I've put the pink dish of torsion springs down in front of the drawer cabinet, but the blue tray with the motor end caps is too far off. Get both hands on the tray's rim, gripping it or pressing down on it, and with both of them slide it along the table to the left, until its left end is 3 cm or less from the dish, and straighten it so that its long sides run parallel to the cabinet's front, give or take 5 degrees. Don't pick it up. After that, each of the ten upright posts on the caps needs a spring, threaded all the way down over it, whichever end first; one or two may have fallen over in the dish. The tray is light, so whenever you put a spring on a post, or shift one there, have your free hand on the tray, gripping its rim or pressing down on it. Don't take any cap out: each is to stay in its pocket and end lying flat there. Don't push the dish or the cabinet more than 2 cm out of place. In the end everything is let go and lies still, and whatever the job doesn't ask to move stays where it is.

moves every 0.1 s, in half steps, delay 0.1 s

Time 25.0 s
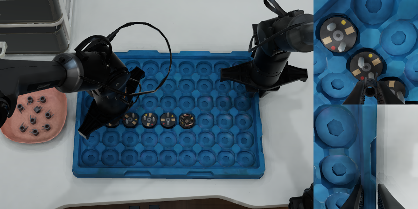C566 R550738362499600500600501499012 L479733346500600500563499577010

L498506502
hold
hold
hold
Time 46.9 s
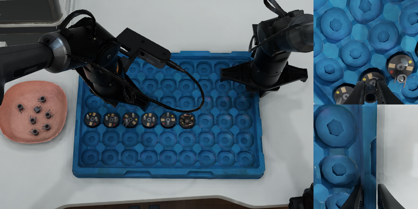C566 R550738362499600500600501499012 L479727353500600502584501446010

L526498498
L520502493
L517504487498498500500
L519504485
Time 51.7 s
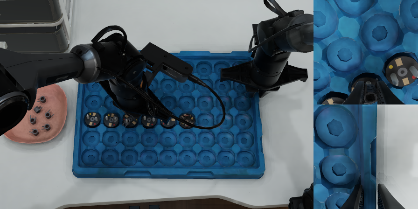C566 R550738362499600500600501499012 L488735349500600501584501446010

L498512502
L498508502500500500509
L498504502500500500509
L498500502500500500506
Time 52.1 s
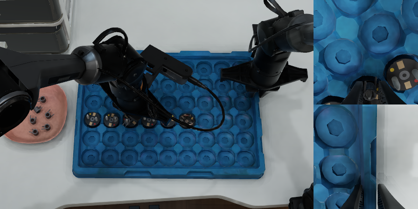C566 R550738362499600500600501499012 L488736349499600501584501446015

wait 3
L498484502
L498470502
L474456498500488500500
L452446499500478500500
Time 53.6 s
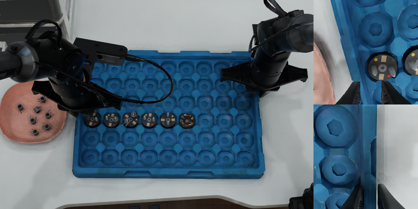C566 R550738362499600500600501499012 L461730347499600498599501483018

L416494502504458498500
L422492503504462498500
L444492504504472500500
L454496505502478500500
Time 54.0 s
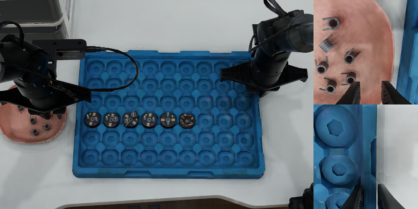C566 R550738362499600500600501499012 L448730347499600498600501505018

L460498505502480500500
L462500503502482498500
L468500504504484498500
L482498503504490498500
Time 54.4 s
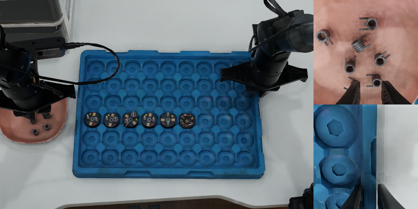C566 R550738362499600500600501499012 L441731347499600498599501515018

L488500505504494500500
L490504505
L490508505
L490510503
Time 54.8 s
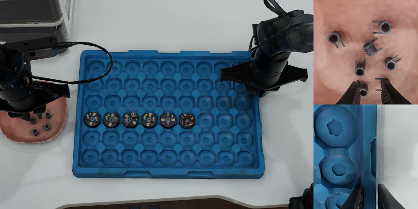C566 R550738362499600500600501499012 L439732347499600499598501518018

L490514501
L488514499
L492510499
L496506500
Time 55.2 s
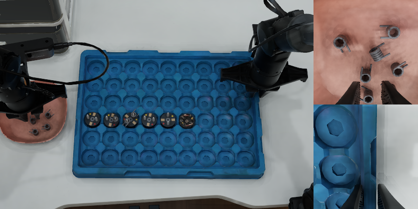C566 R550738362499600500600501499012 L437733347500600500598500519018

hold
hold
hold
L496508500
L496514500
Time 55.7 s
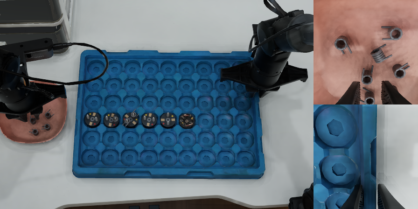C566 R550738362499600500600501499012 L437734347500600500598500520018

L496518502
L498520502
L498514502
L498514500
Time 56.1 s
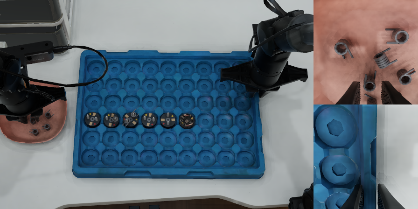C566 R550738362499600500600501499012 L436737347499600500598501519018

L500514500
L500512500
L500512500
L500512500
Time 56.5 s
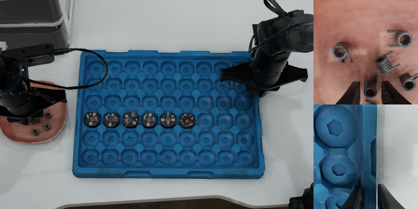C566 R550738362499600500600501499012 L436739347499600500598501519018

L500508500
L500504500
hold
hold
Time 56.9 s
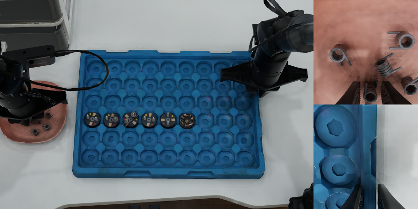C566 R550738362499600500600501499012 L436740347499600500598501518018

L498500500500500500490
L500500500500500500490
L500500500500500500495
hold
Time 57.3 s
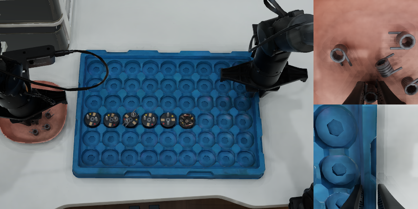C566 R550738362499600500600501499012 L436740347499600500598501518010

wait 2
L500486500
L500470500
L514452501
L528436502500498500500
L550434507500496498500
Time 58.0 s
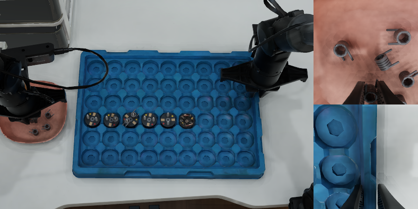C566 R550738362499600500600501499012 L436736347499600500598501517010

L564436508500492498500
L578452507500490498500
L584464508500490498500
L588476506500490498500
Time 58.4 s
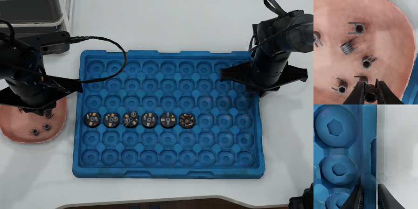C566 R550738362499600500600501499012 L444729349498600500598502519010

L588488506498490498500
L588492504498490498500
L588494504498490498500
L588492504498490498500
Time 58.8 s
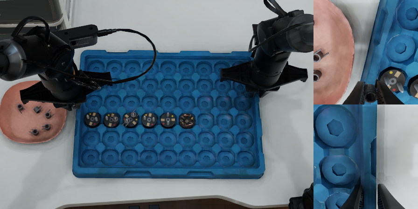C566 R550738362499600500600501499012 L460727351499600502597500523010

L588492504496490500500
L588490502496490500500
L588490502496490500500
L588490502498490498500
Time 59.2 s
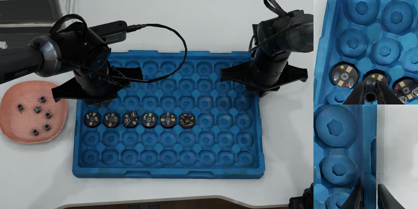C566 R550738362499600500600501499012 L474727352499600502596500526010

L588490502498490498500
L588492500498490498500
L584490500498490500500
L560490498496492500500
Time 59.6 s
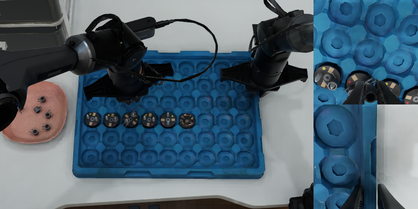C566 R550738362499600500600501499012 L488727354500600502595499530010

L550490497496494500500
L546492497496494500500
L546492497
L542490495
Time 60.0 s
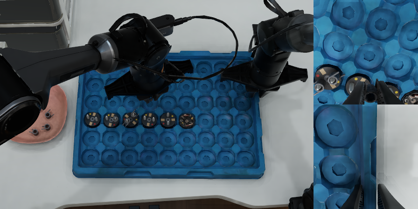C566 R550738362499600500600501499012 L497727355500600502594500533010

L528490494
L521494489
L517496485
L519498483498496500500
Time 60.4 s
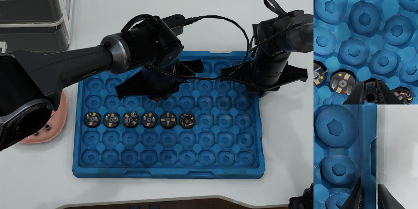C566 R550738362499600500600501499012 L501727355500600501594500534010

L521498483
L521496483
L519496485
L515494489
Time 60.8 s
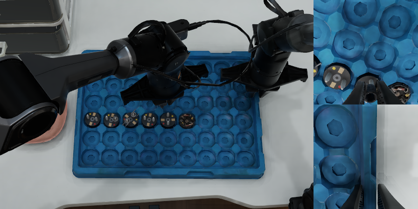C566 R550738362499600500600501499012 L503728353499600501594500535010

L511492493
L508492495
L506490494
L508490495
L508490495
L506492496
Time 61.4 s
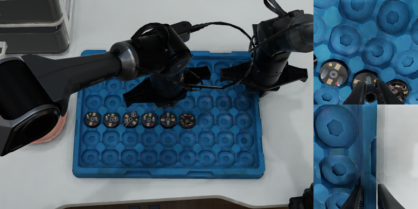C566 R550738362499600500600501499012 L504728352499600501594500535010

L502496496
hold
hold
hold
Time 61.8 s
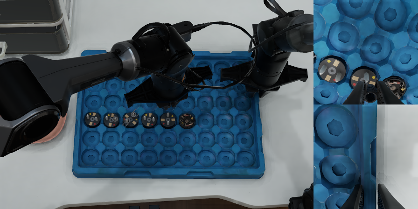C566 R550738362499600500600501499012 L504728351500600501594500535010

L500506496
L500510496
L498516494
L497518492
L496522496
L500524498
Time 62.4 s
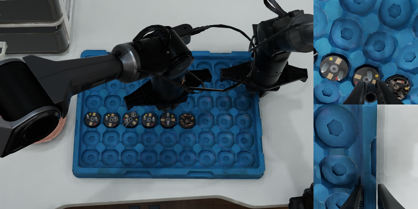C566 R550738362499600500600501499012 L504729350499600500594501535010

L500524500
L500520500
L498514500
L498512500
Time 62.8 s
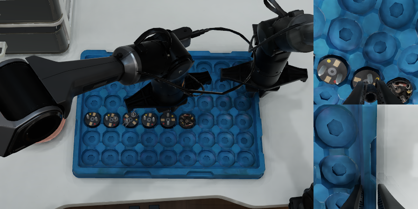C566 R550738362499600500600501499012 L504731350499600500594501535010

L498510500
L500510500
L500508500
L498508500
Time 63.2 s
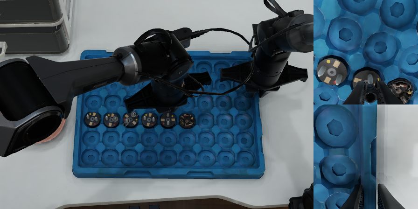C566 R550738362499600500600501499012 L504731350499600500594501535010

L498506500
hold
hold
hold
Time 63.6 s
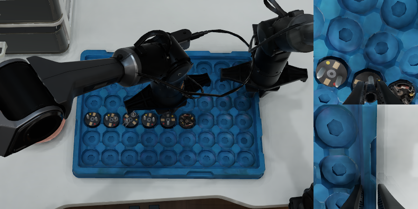C566 R550738362499600500600501499012 L504732350499600500594501535010

L500502500
L500504500
L500506500
L500508500
L500508500
L500508500
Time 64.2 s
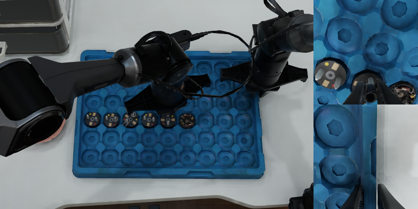C566 R550738362499600500600501499012 L504733350499600500594501535010

L500506500
hold
hold
hold
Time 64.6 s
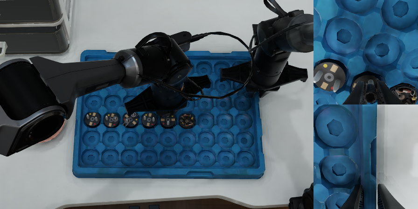C566 R550738362499600500600501499012 L504734350499600500594500535010

hold
L500504500
L500508502
L500510500
L500512500
L500508502500500500509
L500504502500500500509
